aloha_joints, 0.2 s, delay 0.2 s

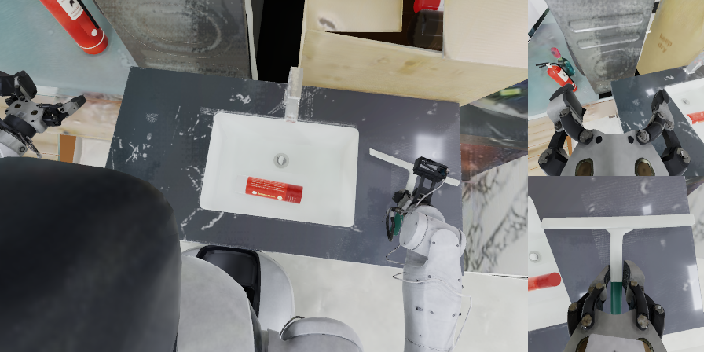R joints -115 -41 121 -115 -37 16 60, 359 -510 200, 56 -15 -81, -26 -97 0, 21. L joints 84 -85 -123 -128 51 -31 -62, 455 351 411, 94 -24 -24, -24 -97 1, 120. Camera 147 -145 1051, 24 3 -97, 12 -99 0
[1.459, -1.478, -2.155, -2.235, 0.885, -0.545, -1.085, 1.00, -2.006, -0.715, 2.115, -2.004, -0.644, 0.282, 1.054, 0.18]

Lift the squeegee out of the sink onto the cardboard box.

[1.459, -1.478, -2.155, -2.235, 0.885, -0.545, -1.085, 1.00, -2.001, -0.712, 2.105, -1.997, -0.645, 0.284, 1.058, 0.00]
